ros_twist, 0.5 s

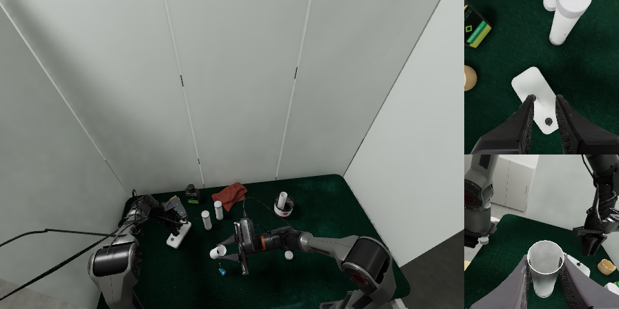R 194 74 233, -1 98 -21, 95 8 31, 31. L 373 259 122, 18 -33 -93, -88 -48 -1, 24. Camera -80 37 975, 70 -4 -71, -8 -100 -3

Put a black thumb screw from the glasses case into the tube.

right_twist: {linear: {x: 0.000, y: 0.000, z: 0.000}, angular: {x: 0.00, y: 0.00, z: 0.00}}
right_gripper: {position: 0.000}
left_twist: {linear: {x: 0.014, y: 0.017, z: -0.033}, angular: {x: 0.02, y: 0.05, z: 0.01}}
left_gripper: {position: 0.024}
